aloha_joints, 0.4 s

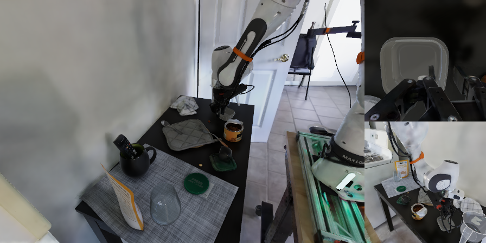R joints -30 23 0 -131 -14 155 12, 456 -264 34, -5 -9 -99, 48 87 -10, 28. Camera 309 569 530, 34 -76 -55, -92 -39 -3
[-0.515, 0.408, 0.006, -2.286, -0.239, 2.698, 0.205, 0.34]

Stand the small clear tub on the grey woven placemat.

[-0.515, 0.408, 0.006, -2.286, -0.239, 2.698, 0.205, 0.00]
